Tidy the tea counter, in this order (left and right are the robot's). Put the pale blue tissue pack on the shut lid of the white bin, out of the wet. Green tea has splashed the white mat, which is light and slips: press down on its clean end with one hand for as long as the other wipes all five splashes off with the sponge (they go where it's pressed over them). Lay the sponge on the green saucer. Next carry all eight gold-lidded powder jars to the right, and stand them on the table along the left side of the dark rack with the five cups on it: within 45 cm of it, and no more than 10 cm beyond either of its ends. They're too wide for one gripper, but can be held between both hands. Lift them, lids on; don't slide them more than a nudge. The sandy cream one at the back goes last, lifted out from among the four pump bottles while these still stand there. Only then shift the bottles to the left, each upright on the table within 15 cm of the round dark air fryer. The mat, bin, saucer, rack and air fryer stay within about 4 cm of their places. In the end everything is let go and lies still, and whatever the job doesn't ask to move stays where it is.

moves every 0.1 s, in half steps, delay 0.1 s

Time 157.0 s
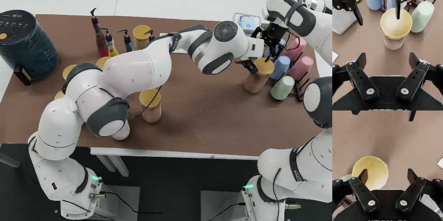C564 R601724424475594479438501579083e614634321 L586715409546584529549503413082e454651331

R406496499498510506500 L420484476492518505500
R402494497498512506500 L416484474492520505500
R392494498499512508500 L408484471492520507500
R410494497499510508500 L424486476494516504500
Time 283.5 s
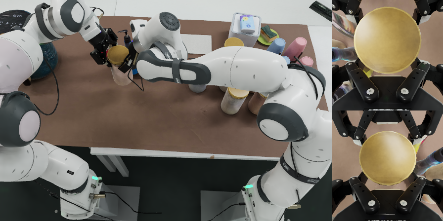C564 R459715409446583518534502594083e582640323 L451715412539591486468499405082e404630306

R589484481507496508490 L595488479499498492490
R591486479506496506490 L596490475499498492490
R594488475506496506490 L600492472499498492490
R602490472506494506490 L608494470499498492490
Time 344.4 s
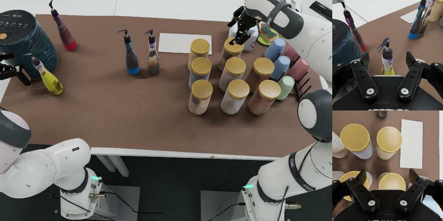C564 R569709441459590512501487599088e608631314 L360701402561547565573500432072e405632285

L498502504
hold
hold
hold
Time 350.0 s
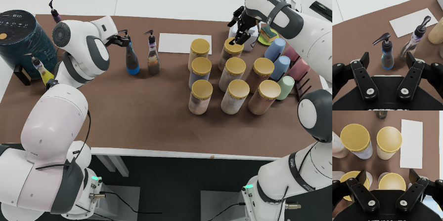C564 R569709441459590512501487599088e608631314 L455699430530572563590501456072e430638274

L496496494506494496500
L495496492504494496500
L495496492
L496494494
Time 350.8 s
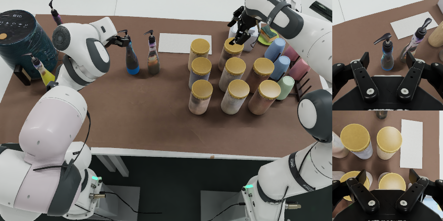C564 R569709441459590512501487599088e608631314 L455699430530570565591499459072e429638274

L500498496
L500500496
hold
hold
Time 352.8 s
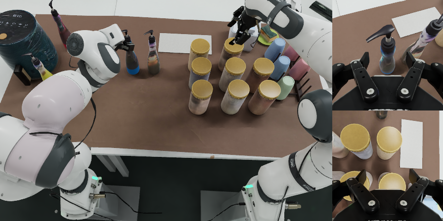C564 R569709441459590512501487599088e608631314 L458714436529571565592499461072e426633290

L519516539504506502500
L521518541
L519516539
L517512535
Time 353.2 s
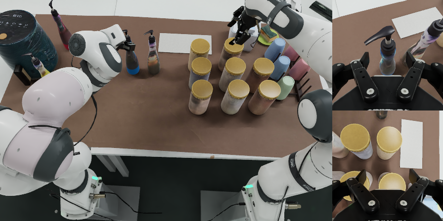C564 R569709441459590512501487599088e608631314 L459716438529570565592499460072e425632293

L514508531
L514504527
L514502525
L512504521
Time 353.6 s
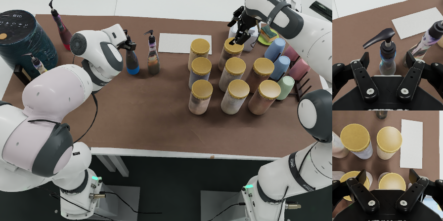C564 R569709441459590512501487599088e608631314 L459716440529570565591500459072e424632296

L507508518
L503508512498500500460
L500504506498500500460
L498500500500500500460
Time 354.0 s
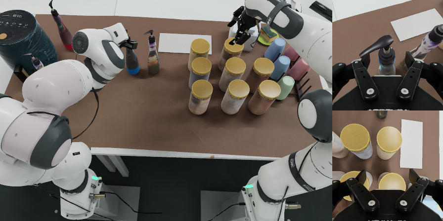C564 R569709441459590512501487599088e608631314 L461717442530570565591500458061e423631300

L494496498500500502460
L494498496500500502462
L494498494500500502465
L494498494500500502465
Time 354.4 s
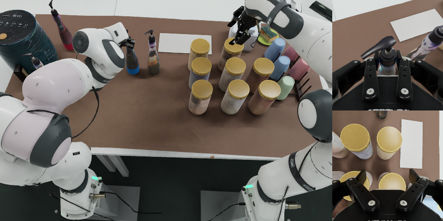C564 R569709441459590512501487599088e608631314 L461717443530569565591499458035e423631300

L494498494500500502465
L494498494
L494498494
L496498494
L496498494
L496498494
L498498494
L498498494
L500498496
hold
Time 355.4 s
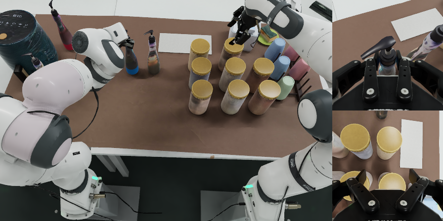C564 R569709441459590512501487599088e608631314 L460717442530570565591500458035e423631300

hold
hold
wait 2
L502478502
L502456502
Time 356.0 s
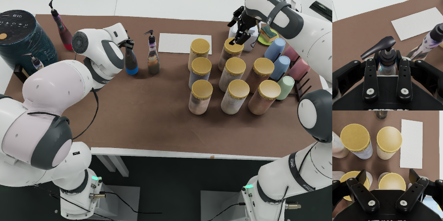C564 R569709441459590512501487599088e608631314 L460717442530570565591501458035e423631299

L481442509500494498490
L461428519502492496490
L438436529504488496490
L424450536506486496490
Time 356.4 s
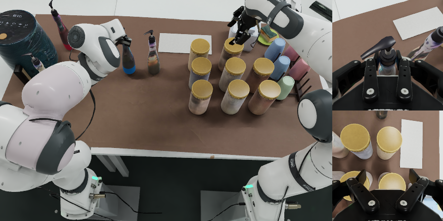C564 R569709441459590512501487599088e608631314 L457713442528572564591501459035e425632296

L417460540506484496490
L440472535504490496490
L438476535504490496490
L434478535504488496490
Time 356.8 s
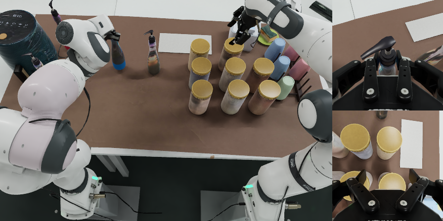C564 R569709441459590512501487599088e608631314 L444710446523571566594501466035e425632295

L421478540504486496490
L435482537504490496490
L433484537502488496490
L429486539502488496490
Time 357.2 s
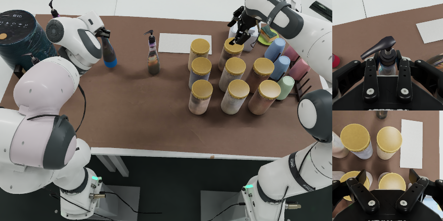C564 R569709441459590512501487599088e608631314 L433709448519571568596502472035e425632296

L419488544502486496490
L435488541504488494490
L433490545504488494490
L429490547504488494490
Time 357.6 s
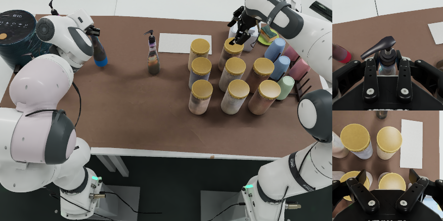C564 R569709441459590512501487599088e608631314 L421709450514571569598502478035e424632297

L418488552504486494490
L432486551506490494490
L428486556506490494490
L424488556506490496490
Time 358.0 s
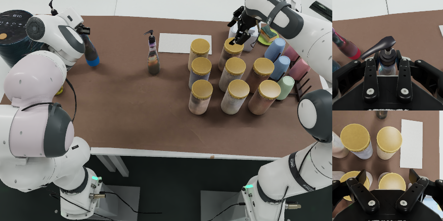C564 R569709441459590512501487599088e608631314 L410709451510572569599501485035e422631300

L412490559506490498490
L426490554506492498490
L424494556506494498490
L420496556506494500490
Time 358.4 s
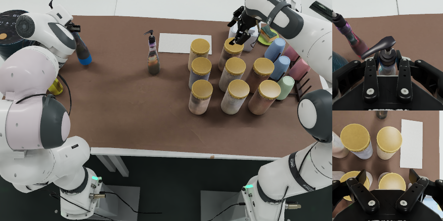C564 R569709441459590512501487599088e608631314 L399710453507572569600500490035e419631303

L414498555506494500490
L422510552506496502490
L438522551506498502490
L461520547506500502490
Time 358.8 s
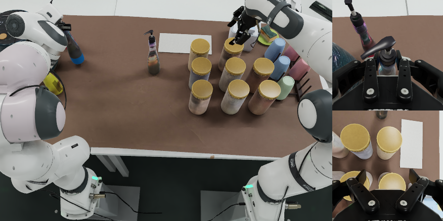C564 R569709441459590512501487599088e608631314 L388711455505572569600500494035e416630307

L479510544508500499490
L489504541508500497490
L493500539510500497490
L495502536510500497490
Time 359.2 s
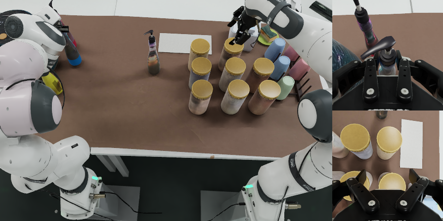C564 R569709441459590512501487599088e608631314 L385715456504572569600500494035e414630311

L495506536508500499490
L495510536508500499490
L495512536508500499490
L495510535508500497490
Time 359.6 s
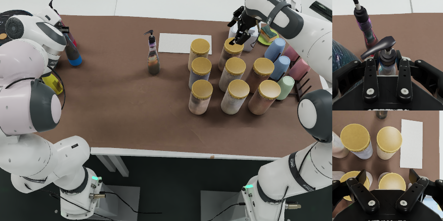C564 R569709441459590512501487599088e608631314 L385716457504572569600500494035e413630311

L495506535508500497490
L495502535508498499537
L495498535508498499537
L494498533506498500537
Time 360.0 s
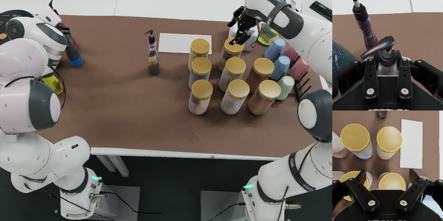C564 R569709441459590512501487599088e608631314 L385717457504571570600500494039e412630312

L498506530504500498528
L498516524502500496515
L497520520
L497522516
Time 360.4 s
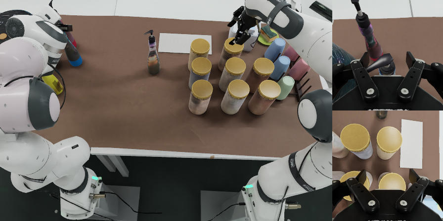C564 R569709441459590512501487599088e608631314 L385715459504570571600500494072e412631313

L499516512
L498508506
hold
L502494498
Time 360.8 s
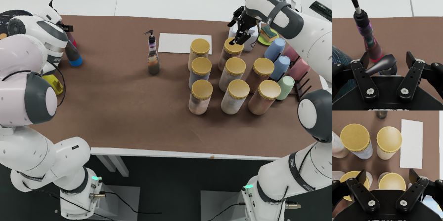C564 R569709441459590512501487599088e608631314 L384718462505570571600499494072e410631316

L502494496
L502494494
L501484482
L502472472
L500452452
L501438434
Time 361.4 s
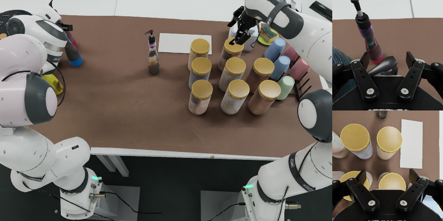C564 R569709441459590512501487599088e608631314 L384716462505569572600500494072e410631315

L500424422
L500418416
L498430424494498500500
L497446434492496503500
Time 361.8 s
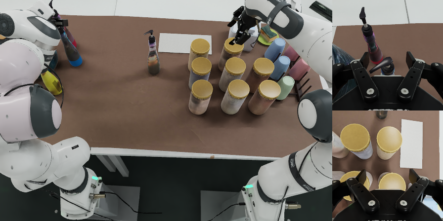C564 R569709441459590512501487599088e608631314 L384703457506567574600499492072e415630306

L496478448492496503500
L495502460490494501500
L494516468490496501500
L494520470490496501500
